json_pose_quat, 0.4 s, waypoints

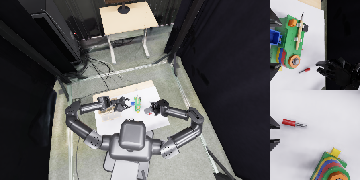R 339 -192 102, -1 12 -99, 84 54 6, 18. L 374 52 155, 21 -81 -55, -96 -26 1, 70. Camera 66 -6 1294, 38 2 -92, 8 -100 2
{"right": {"position": [0.339, -0.192, 0.102], "rotation": [0.031, -0.479, -0.876, -0.050], "gripper": 0.018}, "left": {"position": [0.374, 0.052, 0.155], "rotation": [0.294, 0.700, -0.531, 0.376], "gripper": 0.070}}

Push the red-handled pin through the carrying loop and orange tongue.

{"right": {"position": [0.320, -0.221, 0.089], "rotation": [0.057, -0.561, -0.825, -0.040]}, "left": {"position": [0.444, 0.055, 0.157], "rotation": [0.334, 0.641, -0.582, 0.372]}}
